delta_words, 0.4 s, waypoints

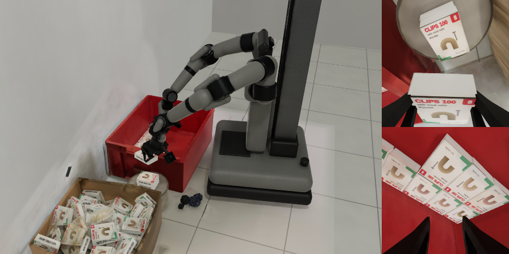R -183 1206 1690, -35 94 7, 30 18 -94, 36. L -180 1085 1346, -33 93 15, -64 -11 -76, 54. Camera 1354, 0 56 83, 100 0 0

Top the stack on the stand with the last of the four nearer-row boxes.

R left 2 down 37 away 9 tipnear 5 cw 18 tipright 1 close 1 L down 30 near 15 tipaway 4 ccw 13 tipright 3 close 11
